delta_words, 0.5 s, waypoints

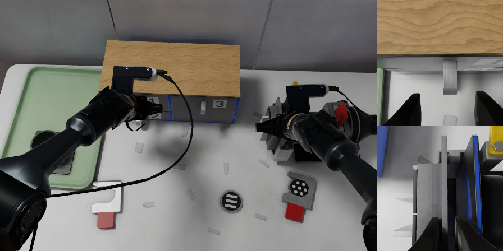R 230 821 413, -2 87 50, 100 0 4, 12. L -140 811 455, 2 87 49, 100 0 -4, 40. Camera 956, 0 90 45, 100 0 0

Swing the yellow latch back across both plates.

R right 1 up 47 near 8 tipnear 1 close 1 L near 1 tipaway 0 close 1
